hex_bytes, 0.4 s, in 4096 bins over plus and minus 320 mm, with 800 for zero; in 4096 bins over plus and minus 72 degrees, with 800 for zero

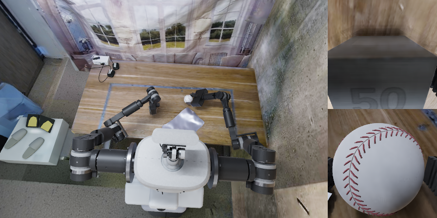R 212 1342 777, -63 72 31, 44 0 90, 80. L -82 1358 689, 0 100 0, 18 0 -98, 80. Camera 1388, 0 89 46, 100 0 0

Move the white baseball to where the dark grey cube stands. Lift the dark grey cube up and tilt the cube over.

7FA80783180A7FF80940A8008008008007FF7FB7E7
